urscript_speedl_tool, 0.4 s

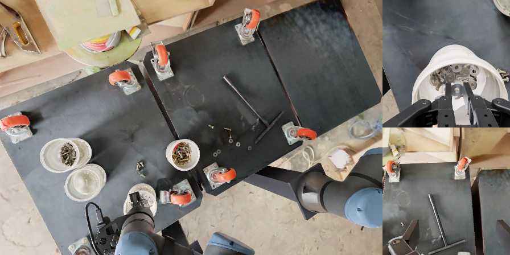R 533 268 168, -24 86 44, 90 3 44, 88. L -12 698 -206, 0 100 0, -28 0 96, 17. Camera 829, 22 97 7, 98 -22 0

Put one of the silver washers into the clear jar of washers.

speedl(in_tool([0.000, 0.000, 0.000, 0.00, 0.00, 0.00]), a=5) # right
rq_move(0) # right
speedl(in_tool([0.000, 0.000, -0.006, 0.00, 0.00, 0.00]), a=5) # left
rq_move(162) # left
